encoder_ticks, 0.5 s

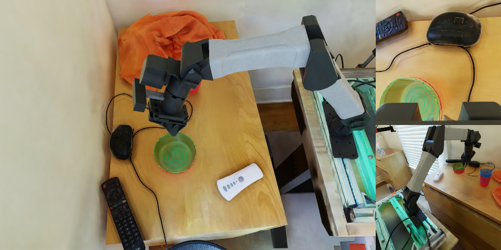R joints 2 136 123 -54 -18 -5, 512 65 70, 36 31 -88, 23 -94 -24, 15. Camera 456 365 694, 3 -46 -89, -100 -6 0
2070,3597,3444,1438,1846,1994,15

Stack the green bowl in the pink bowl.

2100,3509,3435,1455,1855,2019,15
